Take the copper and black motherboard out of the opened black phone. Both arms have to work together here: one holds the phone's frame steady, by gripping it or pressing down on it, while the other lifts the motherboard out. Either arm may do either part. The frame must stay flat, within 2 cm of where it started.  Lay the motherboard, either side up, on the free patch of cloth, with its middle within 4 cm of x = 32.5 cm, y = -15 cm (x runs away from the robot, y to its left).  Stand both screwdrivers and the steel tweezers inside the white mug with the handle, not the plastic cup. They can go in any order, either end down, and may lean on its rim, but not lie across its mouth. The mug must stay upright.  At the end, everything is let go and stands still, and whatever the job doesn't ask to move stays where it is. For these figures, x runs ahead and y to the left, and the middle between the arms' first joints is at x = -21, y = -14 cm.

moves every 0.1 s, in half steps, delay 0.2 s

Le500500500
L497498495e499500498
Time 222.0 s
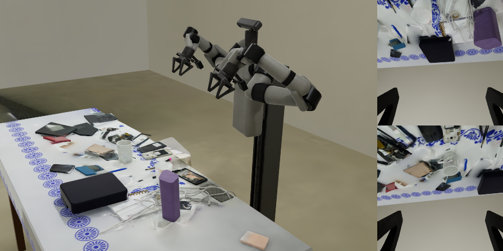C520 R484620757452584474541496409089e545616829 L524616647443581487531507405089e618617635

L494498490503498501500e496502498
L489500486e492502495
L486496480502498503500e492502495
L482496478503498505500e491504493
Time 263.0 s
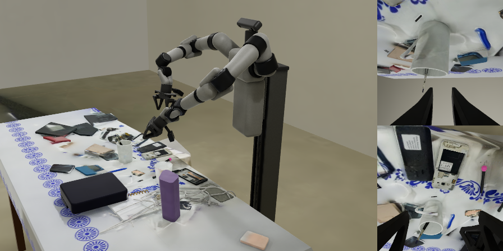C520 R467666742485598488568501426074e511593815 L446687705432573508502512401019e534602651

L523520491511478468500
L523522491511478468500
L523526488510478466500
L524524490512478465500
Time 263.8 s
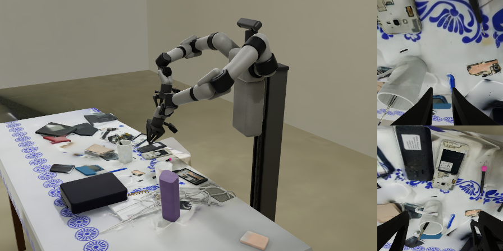C520 R467666742485598488568501426074e511593815 L453693700468595505540518410019e533604652

L526520496513480467500
L526520496513480467500
L526520496513480467500
L525522499513480467500
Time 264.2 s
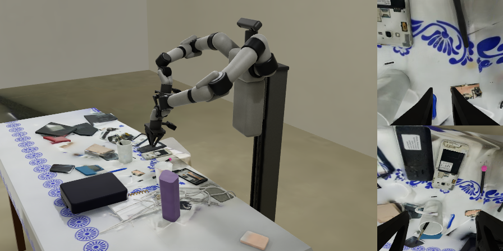C520 R467666742485598488568501426074e511593815 L457696698488599509557514419019e532607653

L525520499513478467500
L525518499512480469500
L523518500511484472500
L519520500510488478500
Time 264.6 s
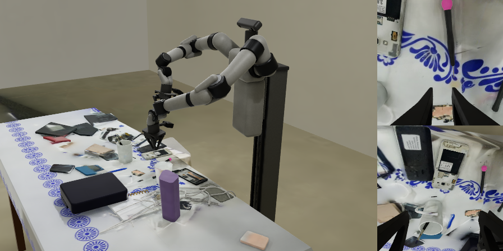C520 R467666742485598488568501426074e511593815 L461699697507598516571506430019e530611656

L517520501509490483500
L513524506507496489500
L509524507505498492500
L508524505
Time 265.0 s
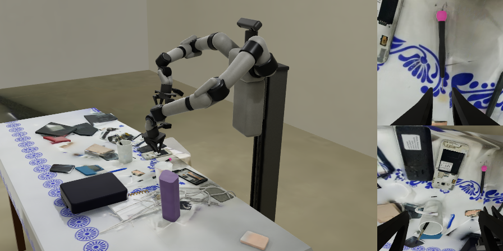C520 R467666742485598488568501426074e511593815 L463703696517596523577501436019e529614658

L508520505
L504516502
L504512502
L502510503
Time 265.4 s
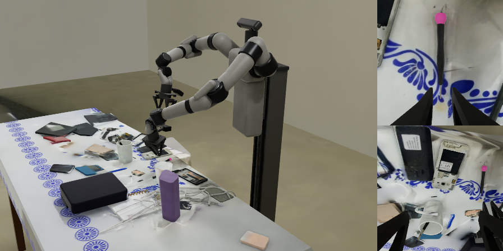C520 R467666742485598488568501426074e511593815 L464706696519596523577500437019e529616660

L502512503
L502516503
L503512505
L503506505
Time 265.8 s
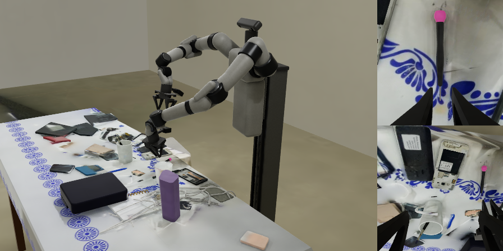C520 R467666742485598488568501426074e511593815 L464708696519596523577500437019e528617661

L500500504
hold
hold
hold
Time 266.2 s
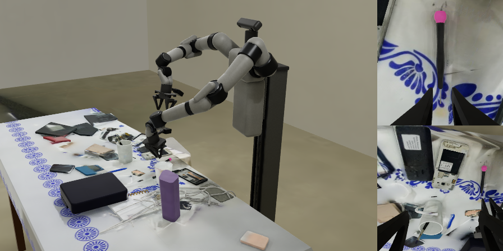C520 R467666742485598488568501426074e511593815 L464709696519595523577500436019e528618661

hold
L502510503
L502518503
L503530505501500497500
L504538507
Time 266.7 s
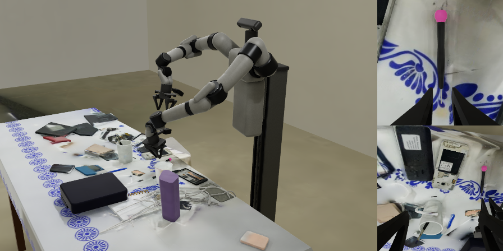C520 R467666742485598488568501426074e511593815 L464710696519596523577500436019e528619663

L503534510
L504526511
L501518509
L501516506
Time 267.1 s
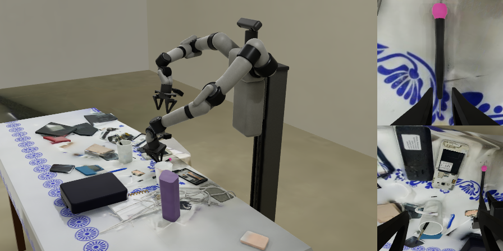C520 R467666742485598488568501426074e511593815 L464717697520595523577500436019e526622667

L502516503
L502514503
L502508503502502499481
L501502506502502499481
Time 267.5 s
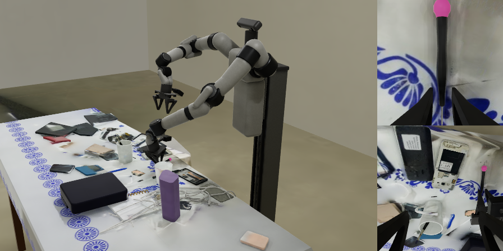C520 R467666742485598488568501426074e511593815 L464720697519595523577500437019e525623669

L502500503502500499492
L501500502500500500494
L502500499500500500494
L500500500500500500494
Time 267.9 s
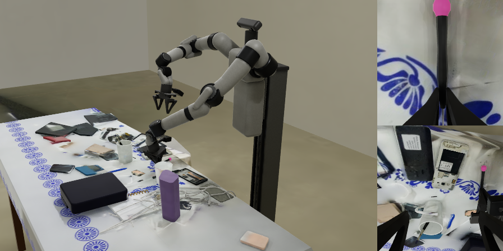C520 R467666742485598488568501426074e511593815 L464720698520595524577500436007e525623670

L498490501
L498480501
L497456499
L489434490498500504494
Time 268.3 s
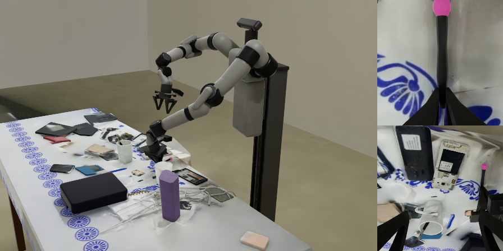C520 R467666742485598488568501426074e511593815 L466720700521594525576500435007e525622669

L488434488493506509494
L491448489490508511494
L495460496487512517494
L493466500486516523494
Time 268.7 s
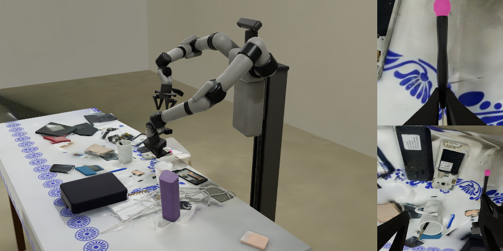C520 R467666742485598488568501426074e511593815 L464708699517596522574502432007e527616662

L491464501483520526494
L487462498482520527494
L490462499482522527494
L490462499483522529494
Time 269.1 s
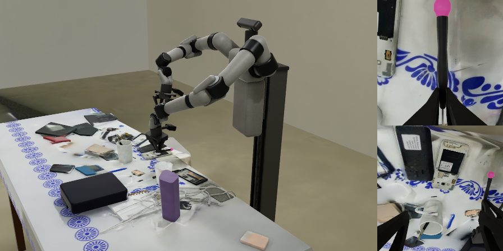C520 R467666742485598488568501426074e511593815 L463702701503599511563506423007e530610657

L491462501483522529494e513470478
L491462501482522527494e512472481
L492464502483522526494
L492464502484520528494
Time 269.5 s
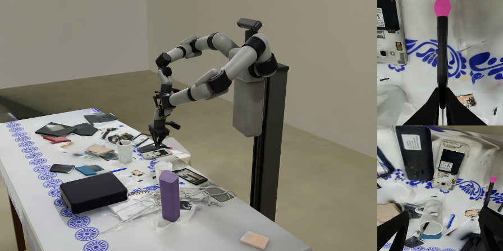C520 R467666742485598488568501426074e511593815 L461695702484599500549508413007e531603654

L492462502483520529494
L492460502482522527494
L493464504485520525494
L492464502487518524494
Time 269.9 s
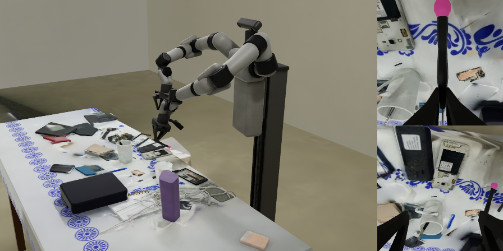C520 R467666742485598488568501426074e511593815 L460688704463593492531505405007e533597652

L497474502488514519494
L497478502490512515494
L497484502495508510494
L500488500497504507494
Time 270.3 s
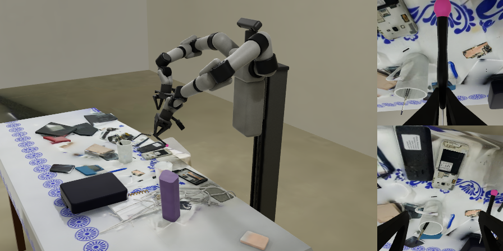C520 R467666742485598488568501426074e511593815 L459684705452587490522501402007e534593652

L501494497
L502496499
L502498499
hold
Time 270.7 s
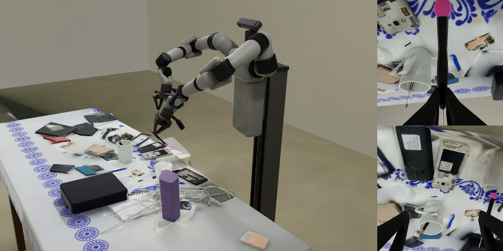C520 R467666742485598488568501426074e511593815 L459683705450586490520501402007e534592652

hold
hold
hold
hold
hold
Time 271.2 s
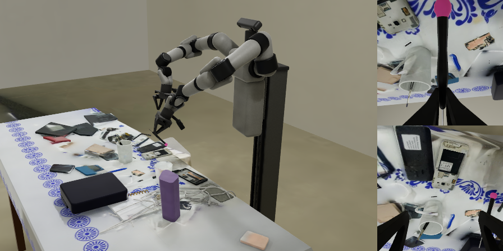C520 R467666742485598488568501426074e511593815 L459682705449586490520501402007e534592652

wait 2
L491496501499502503494
L480494502500504504494
L454484509499510510494
L433478510498512515494
L451478516500510512494
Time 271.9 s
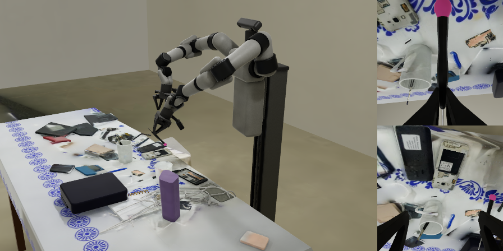C520 R467666742485598488568501426074e511593815 L456682704446584491518500402007e534592652

L455482518500512512494
L441480515498514513494
L427474514499514517494
L454484516499510510494
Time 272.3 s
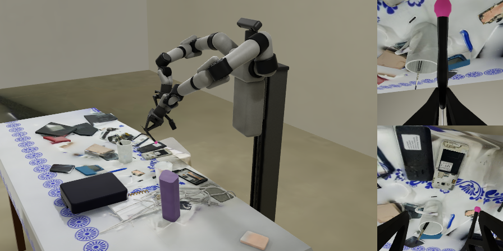C520 R467666742485598488568501426074e511593815 L444677706437578494509500400007e531592656

L459490518499510510494
L443484518500512516494
L425478515501512521494
L456490512500508512494
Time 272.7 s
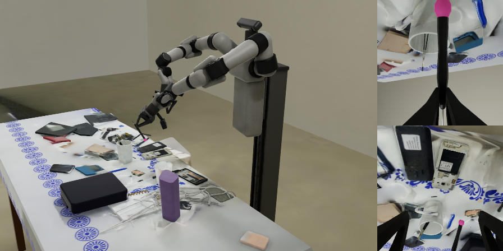C520 R467666742485598488568501426074e511593815 L431672708428569500500499400007e528594661

L457494514500506516494
L443494513501506525494
L445502510503502524494
L462508507504500519494
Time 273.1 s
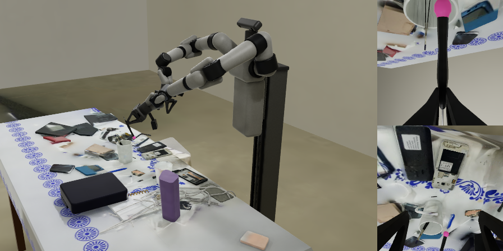C520 R467666742485598488568501426074e511593815 L421670710419559502496498400007e525597665

L478524511503500512494
L485538507501500506494
L496556505
L502560503e499548514
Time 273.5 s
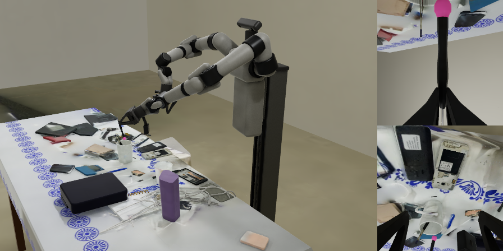C520 R467666742485598488568501426074e511593815 L415673710414551503496498400007e524604669

L505564501e503550512
L510570497
L509566492
L508560493
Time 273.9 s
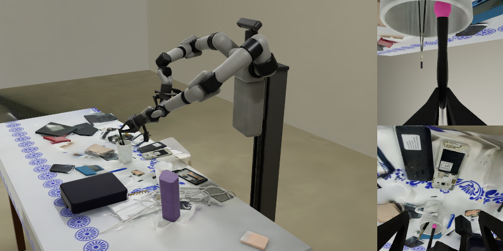C520 R467666742485598488568501426074e511593815 L416685710414551503495498400007e523612672

L507544500
L505530504
L500514504503500501515
L498504501503500501515
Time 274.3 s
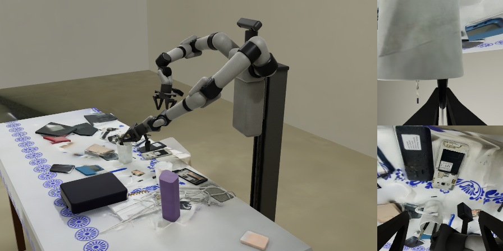C520 R467666742485598488568501426074e511593815 L418693709414551503495498400007e524617675

L500502500502500499512
hold
hold
hold
